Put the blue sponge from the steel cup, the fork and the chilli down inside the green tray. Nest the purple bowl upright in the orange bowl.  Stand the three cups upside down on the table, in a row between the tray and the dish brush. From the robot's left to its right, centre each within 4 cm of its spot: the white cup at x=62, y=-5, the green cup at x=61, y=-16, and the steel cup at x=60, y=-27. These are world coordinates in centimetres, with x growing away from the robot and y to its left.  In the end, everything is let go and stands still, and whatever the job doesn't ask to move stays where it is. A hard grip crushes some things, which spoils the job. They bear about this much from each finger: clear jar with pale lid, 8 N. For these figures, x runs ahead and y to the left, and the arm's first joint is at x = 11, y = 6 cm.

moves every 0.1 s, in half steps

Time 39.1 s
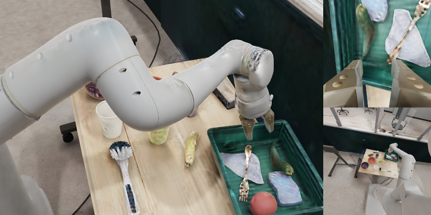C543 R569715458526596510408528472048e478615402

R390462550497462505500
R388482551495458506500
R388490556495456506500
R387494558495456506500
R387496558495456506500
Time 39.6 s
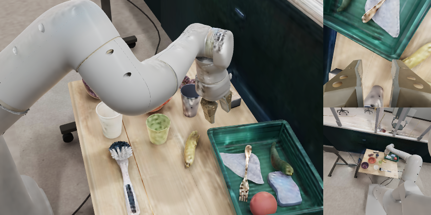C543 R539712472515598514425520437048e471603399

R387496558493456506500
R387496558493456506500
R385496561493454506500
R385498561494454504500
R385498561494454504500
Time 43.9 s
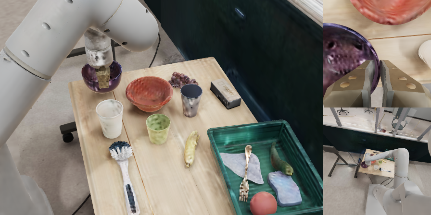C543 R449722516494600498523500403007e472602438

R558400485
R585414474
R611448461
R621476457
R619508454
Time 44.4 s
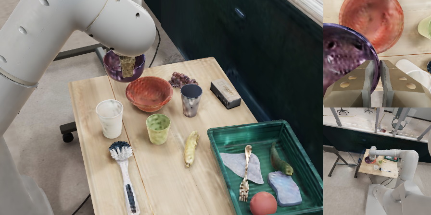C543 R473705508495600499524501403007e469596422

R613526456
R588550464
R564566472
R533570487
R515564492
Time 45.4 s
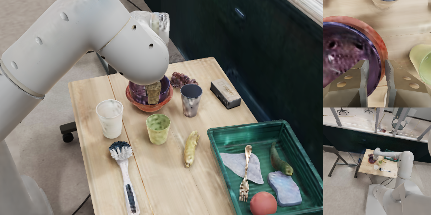C543 R490725501495600499522501402026e476607420

hold
hold
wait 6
R500478500
R500456500
R504420495505506498500
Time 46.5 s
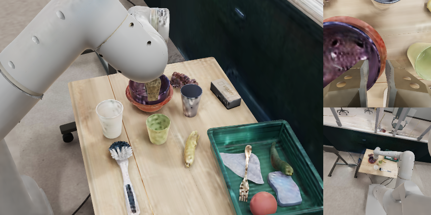C543 R490721501495600499522500403027e475605419

R506396487508510497500
R512404470524528496511
R512424461540544494511
R515446441542550500515
R515460439544550505510
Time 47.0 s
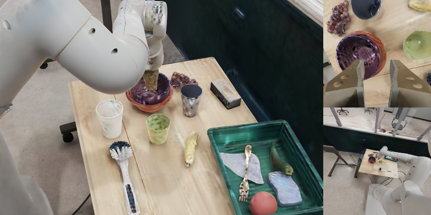C543 R492700495500595530490530405044e461594392

R515476434545548512514
R514486432547546518510
R515498430547546527513
R513504429545542532509
R513512433545538536513
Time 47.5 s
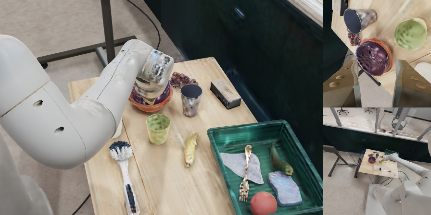C543 R495697481501575567448557436066e447604361

R513518440546536539510
R513528444545532545513
R510534450545528550509
R508544460542522553513
R505548469541518554509
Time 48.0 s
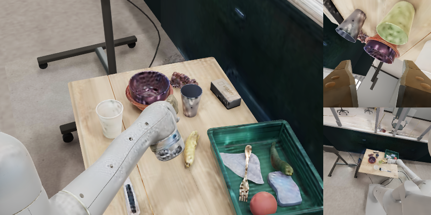C543 R497703470494542590414544474087e441636341

R505552480539514558512
R503556484538510560509
R502562492531506552510
R500572496525502545506
R499560502515500529500
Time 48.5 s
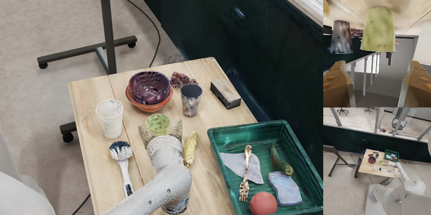C543 R498716467487511599401506486102e442667339

R498552504507500514500
R499526502504500506500
R499510502
hold
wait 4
R498516519
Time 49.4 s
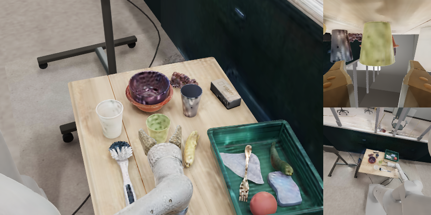C543 R498721468487508599401502487102e443673341

R495532535
R491546549
R491550553
R490540544
R492528532
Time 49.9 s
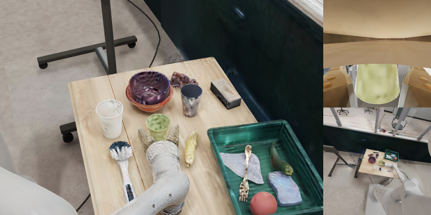C543 R497731478487508599401502487102e447680346

R498514514498500499460
R498506504498500499460
R498502499500500500475
R498502499500500500491
R500500500500500500492
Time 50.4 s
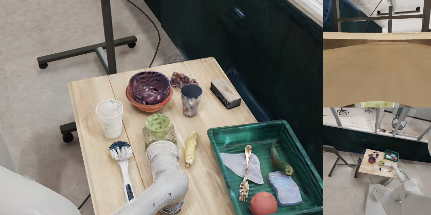C543 R496732480487508599401502487070e448680346

R500500500500500500492
R500502500
R500500500
R500500500
hold
R500500500
R500478500500500500504
R500454500
R505416489498500508500
R508392479498502519500
R513408468493504539500
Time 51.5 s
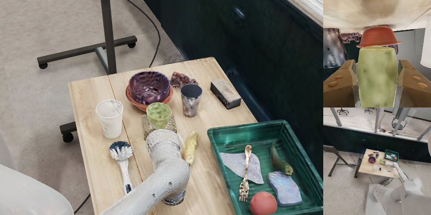C543 R497716477486508599402488487070e447670344

R512436464491504558500
R512460461488504563500
R512470464487504565500
R512476464487504567500
R513482462485504566500
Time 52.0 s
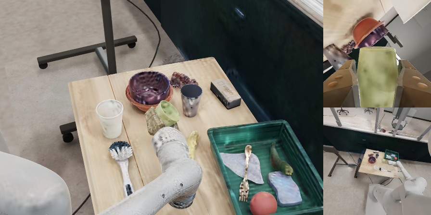C543 R499708468485510598423436494070e448657342

R514486460484504563500
R514488460484506563500
R512490459483506565500
R512492459483504565500
R514494460483506565500
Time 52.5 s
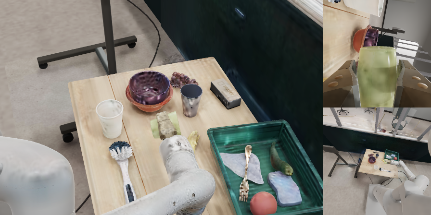C543 R502706457481514597483402511070e451646344

R514498460483506565500
R512500459481504564500
R514500460479504563500
R514500460479506563500
R514502460479506563500
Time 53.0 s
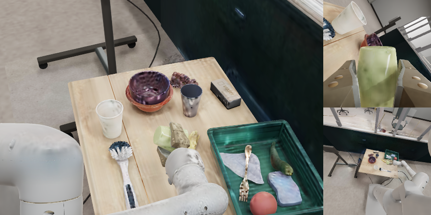C543 R505707445476518595545415528070e455639348

R512504459479506563500
R513504462477506562500
R513508462477506562500
R512512464477506562500
R512520464476506560500
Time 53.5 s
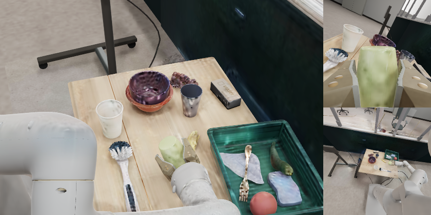C543 R507710434469521593586463537070e460636352

R512528466477504558500
R510548474481504546500
R508568484483504536500
R503574493492502521500
R503574499
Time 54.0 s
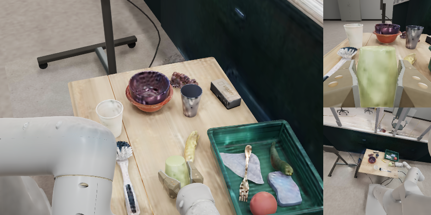C543 R508725429465523591593498536070e466644357

R503562495
R505550489
R505534489
R504528491
R502520496498500499524
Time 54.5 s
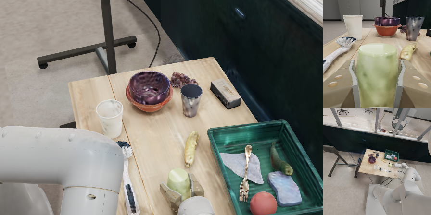C543 R510734426465523591593497536075e468653359

R499512502497500501524
R499502502500500500514
hold
hold
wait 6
R504474497
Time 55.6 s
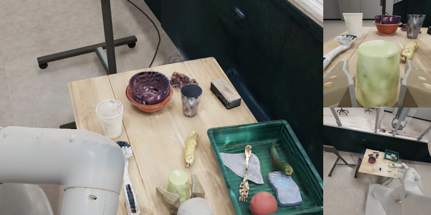C543 R509735426465523591593498537093e468652359

R503450493
R510410498
R513384506
R526384543497494496500
R532398577493490497500
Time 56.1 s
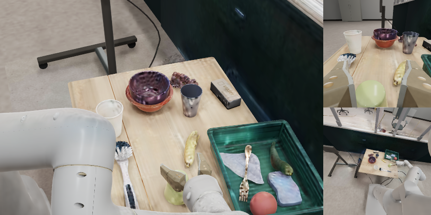C543 R513712431463525590592499538093e467637361

R534430615492486494500
R532458630490482493500e552452606
R530482638489480495506e561470624
R531496641488480492506
R531502641488482492505
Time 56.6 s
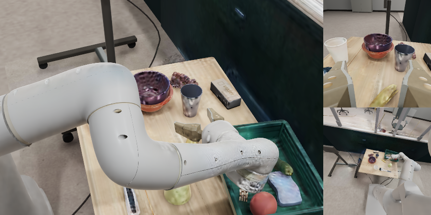C543 R522704463453535581586498551099e479629387

R530506640488482492500
R530518638488482492500e544522642
R529528637488482492500e540536651
R520554618489484495500
R513572594493488497500
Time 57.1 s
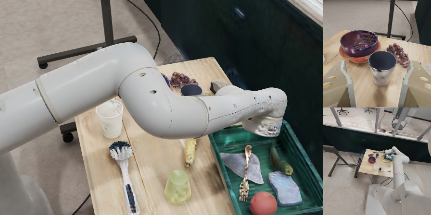C543 R530710494445544571578497562100e488637416

R504574548496494500500
R499560517
R498532499e502518523
R498512499e500500520
R500506500
